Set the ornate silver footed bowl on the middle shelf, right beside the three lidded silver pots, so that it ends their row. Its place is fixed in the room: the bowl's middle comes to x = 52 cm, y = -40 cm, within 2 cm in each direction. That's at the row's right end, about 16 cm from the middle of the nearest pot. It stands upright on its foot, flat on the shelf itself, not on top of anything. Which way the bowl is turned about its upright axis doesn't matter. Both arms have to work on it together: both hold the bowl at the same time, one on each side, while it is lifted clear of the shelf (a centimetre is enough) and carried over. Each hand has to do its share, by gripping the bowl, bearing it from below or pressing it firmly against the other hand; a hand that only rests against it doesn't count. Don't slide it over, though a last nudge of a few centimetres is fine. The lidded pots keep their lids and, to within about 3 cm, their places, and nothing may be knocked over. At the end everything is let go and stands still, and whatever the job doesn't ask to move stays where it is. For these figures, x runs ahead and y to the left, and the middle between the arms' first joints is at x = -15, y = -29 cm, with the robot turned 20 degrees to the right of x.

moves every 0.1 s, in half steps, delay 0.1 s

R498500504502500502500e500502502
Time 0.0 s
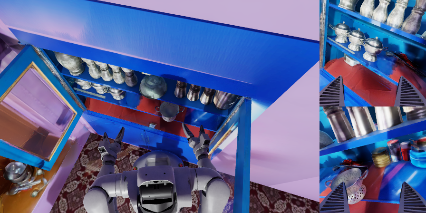C563 R553778360489536593595531499119e531739202 L427780353494537593594471517117e453738191

R489500517508502506500e504510506
R478498535513502513500e507522510
R471498546519504519500e511534517
R467496554525506524500e511540523
R466502556524508526500e514544527
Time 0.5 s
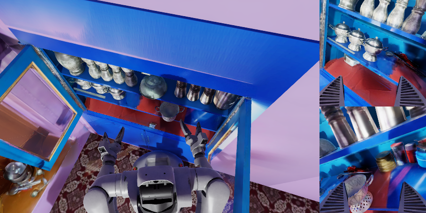C563 R547777369488522597590543501119e533744205 L427780353494537593594471517117e453738191

R471510554524510528500e516550533
R475516551522512527500e518552537
R481526543518514525500e518550539
R488534535517514523500e518548539
R494540528513514519500e518544539
